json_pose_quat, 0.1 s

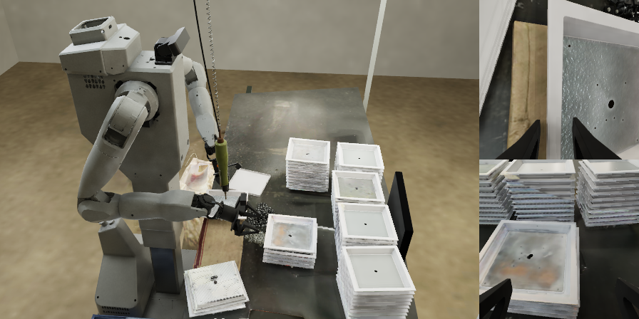R 451 -240 209, 94 1 -34, 1 -100 -1, 89. L 283 162 47, 34 -44 -83, 3 -88 48, 28. Camera 506 -1479 1349, -8 82 -56, 100 10 0
{"right": {"position": [0.451, -0.240, 0.209], "rotation": [0.008, -0.820, 0.001, -0.572], "gripper": 0.089}, "left": {"position": [0.283, 0.162, 0.047], "rotation": [0.238, 0.955, 0.059, 0.166], "gripper": 0.028}}

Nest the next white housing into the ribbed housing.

{"right": {"position": [0.452, -0.240, 0.211]}, "left": {"position": [0.289, 0.171, 0.074], "rotation": [0.238, 0.955, 0.057, 0.167], "gripper": 0.032}}
